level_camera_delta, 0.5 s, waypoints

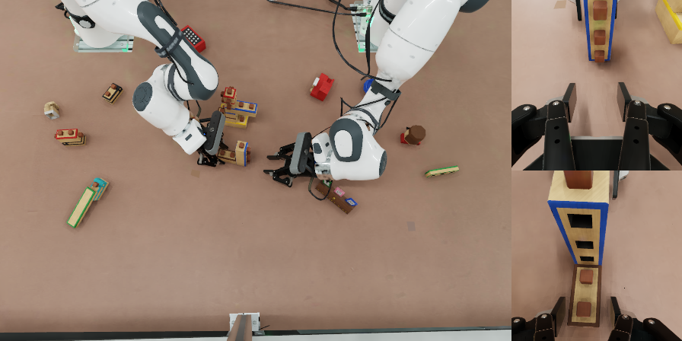R -90 1025 397, 50 86 -9, -19 1 -98, 52. L 58 1014 360, -80 57 19, 24 1 97, 46. Camera 1050, 1 95 32, 100 -2 0

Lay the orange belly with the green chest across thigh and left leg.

R464449506501501502499 L566458528476529486520
